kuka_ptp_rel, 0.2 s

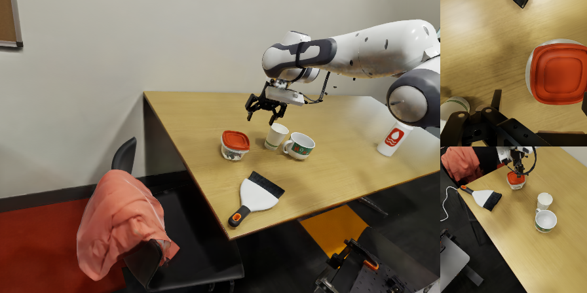R joints 7 49 -34 -79 28 121 8, 699 -217 189, 0 1 -100, 65 76 1, 88. Camera 295 649 666, 43 -70 -56, -70 -66 28

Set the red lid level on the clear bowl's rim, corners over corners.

PTP_REL {A1 0.19, A2 -0.07, A3 -0.18, A4 -0.18, A5 0.19, A6 0.06, A7 -0.10}
GRIP(88.0)
